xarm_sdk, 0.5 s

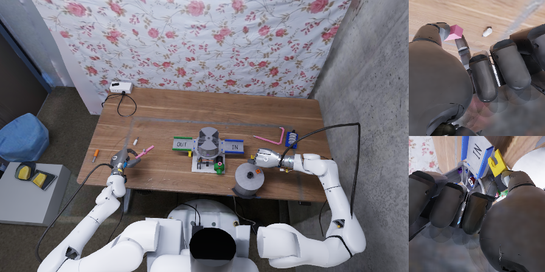R 427 -231 162, 54 18 -82, -20 -92 -33, 10, tips -53 -154 225, -53 -172 227, -21 -142 134, -1 -145 130, 17 -145 120. L 441 384 107, 31 -35 -88, 71 70 -3, 10, tips -71 157 212, -72 176 213, -35 150 115, -15 151 116, 7 157 113. Camera -93 26 1264, 51 0 -86, 5 -100 2
right.set_servo_cartesian([426.9, -231.4, 162.1, -157.9, -27.3, -23.0])
right.set_gripper_position(87)
right.move_thumb(-52.6, -153.9, 225.4)
right.move_index(-53.1, -171.7, 227.4)
right.move_middle(-20.6, -141.8, 133.6)
right.move_ring(-0.8, -144.8, 130.1)
right.move_little(17.3, -145.5, 119.6)
left.set_servo_cartesian([441.5, 384.3, 106.5, -178.1, 27.8, 135.5])
left.set_gripper_position(88)
left.move_thumb(-71.4, 157.0, 212.5)
left.move_index(-72.0, 176.5, 213.5)
left.move_middle(-35.4, 149.6, 114.9)
left.move_ring(-15.4, 151.2, 115.5)
left.move_little(7.4, 157.2, 113.1)

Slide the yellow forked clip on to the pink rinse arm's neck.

right.set_servo_cartesian([437.2, -177.7, 167.9, -151.1, -20.5, -24.8])
right.set_gripper_position(0)
right.move_ring(-0.9, -144.9, 130.0)
left.set_servo_cartesian([465.4, 331.2, 119.0, -178.8, 29.8, 126.5])
left.set_gripper_position(0)
